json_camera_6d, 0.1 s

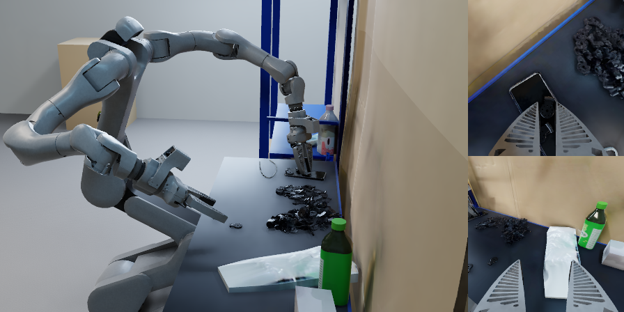R -47 143 1427, 77 44 45, 33 33 -89, 93. L 286 54 2138, 17 98 14, -77 22 -60, 29. Camera 813, 0 -94 -34
{"right": {"position": [-0.047, 0.143, 1.427], "rotation": [0.542, -0.834, -0.107, 0.328, 0.328, -0.886], "gripper": 0.093}, "left": {"position": [0.286, 0.054, 2.138], "rotation": [0.619, 0.004, -0.785, -0.766, 0.220, -0.604], "gripper": 0.029}}

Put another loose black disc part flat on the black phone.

{"right": {"position": [-0.047, 0.143, 1.427], "rotation": [0.542, -0.834, -0.106, 0.329, 0.326, -0.886], "gripper": 0.094}, "left": {"position": [0.287, 0.053, 2.138], "rotation": [0.620, 0.003, -0.785, -0.766, 0.220, -0.604], "gripper": 0.038}}
